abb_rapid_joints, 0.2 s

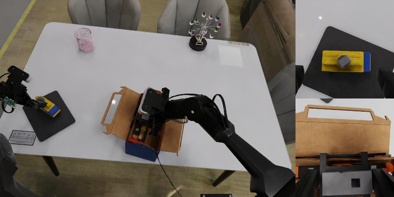R joints 34 93 -80 24 45 -51, 308 8 210, 27 56 -78, 96 -24 15, 59. L joints 33 112 -86 -27 65 72, 383 442 125, 40 -23 -89, -51 -86 0, 89. Camera 6 47 814, 51 -6 -86, 3 -100 9
T_ROB_R: MoveAbsJ [33.9,92.6,-79.7,24.3,44.6,-51.1], vmax, fine, tool0;
T_ROB_R: g_MoveTo 59.0;
T_ROB_L: MoveAbsJ [32.9,111.9,-86.4,-26.8,64.8,71.6], vmax, fine, tool0;
T_ROB_L: g_MoveTo 88.9;

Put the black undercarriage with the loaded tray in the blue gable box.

T_ROB_R: MoveAbsJ [33.1,94.8,-81.6,22.8,47.6,-51.5], vmax, fine, tool0;
T_ROB_R: g_MoveTo 48.6;
T_ROB_L: g_MoveTo 90.0;
